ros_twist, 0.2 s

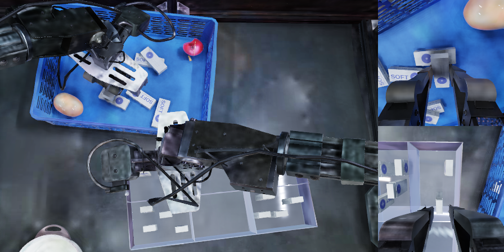R 82 0 90, -2 14 -99, 99 11 0, 17. L 257 119 31, -2 -1 -100, 52 86 -2, 20. Camera 1 0 729, 24 -4 -97, -1 -100 4

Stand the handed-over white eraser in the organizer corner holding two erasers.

right_twist: {linear: {x: 0.091, y: -0.082, z: 0.141}, angular: {x: -0.02, y: 0.54, z: -1.09}}
right_gripper: {position: 0.018}
left_twist: {linear: {x: 0.016, y: -0.010, z: 0.198}, angular: {x: -0.22, y: 0.12, z: -0.10}}
left_gripper: {position: 0.000}
